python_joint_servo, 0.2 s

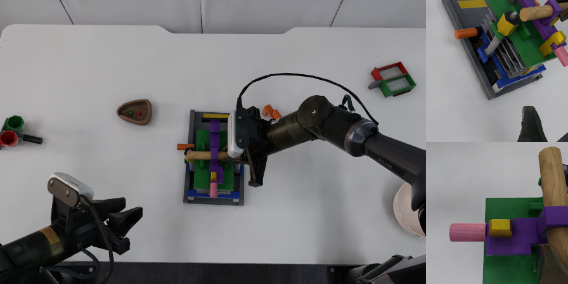R joints 28 95 -54 52 45 -96, 252 -35 175, -2 66 -75, 100 -3 -6, 17. L joints -44 27 -16 -11 29 -18, 128 154 235, 51 -63 -59, -46 -78 43, 40. Camera -1 1 858, 38 0 -92, -1 -100 0
right.servo_j([0.483, 1.663, -0.942, 0.902, 0.777, -1.671])
right.gripper.move(0.017)
left.servo_j([-0.775, 0.475, -0.278, -0.194, 0.513, -0.308])
left.gripper.move(0.040)

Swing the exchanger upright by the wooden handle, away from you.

right.servo_j([0.415, 1.740, -1.124, 0.844, 0.844, -1.641])
right.gripper.move(0.000)
